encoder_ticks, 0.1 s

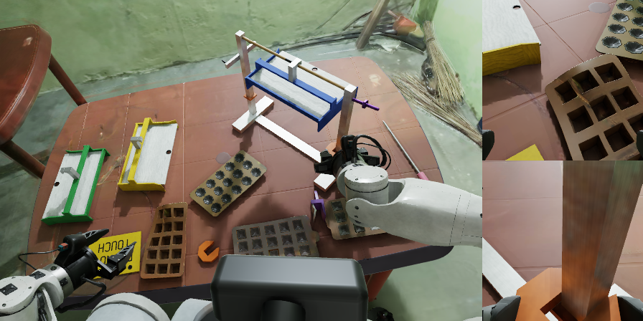R joints -24 -39 -5 -114 93 5 -57, 508 -111 111, 82 11 -56, 14 -99 1, 54. L joints 131 -75 -151 -121 -9 30 -71, 248 415 125, 75 -29 -59, -36 -93 1, 82. Camera -4 -11 851, 54 17 -82, 9 -99 -14
1778,1601,1997,751,3111,2101,1397,54,3541,1196,333,669,1945,2385,1243,82

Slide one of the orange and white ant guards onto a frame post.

1780,1604,1998,755,3111,2102,1404,14,3541,1196,333,669,1945,2385,1243,82
